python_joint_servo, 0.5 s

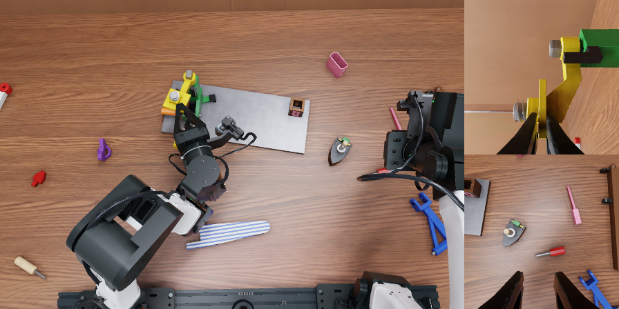R joints -8 67 66 -61 -1 -6, 279 -291 219, 48 -7 -88, -6 -100 4, 27. L joints -39 108 31 80 -58 93, 384 126 161, 94 33 0, 0 1 -100, 6. Camera 27 32 912, 33 -1 -95, -2 -100 0
right.servo_j([-0.145, 1.167, 1.159, -1.064, -0.025, -0.098])
right.gripper.move(0.027)
left.servo_j([-0.688, 1.883, 0.535, 1.394, -1.014, 1.624])
left.gripper.move(0.006)

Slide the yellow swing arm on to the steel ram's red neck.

right.servo_j([-0.265, 1.198, 1.234, -1.134, -0.110, -0.185])
left.servo_j([-0.754, 1.964, 0.643, 1.401, -1.216, 1.655])
left.gripper.move(0.000)
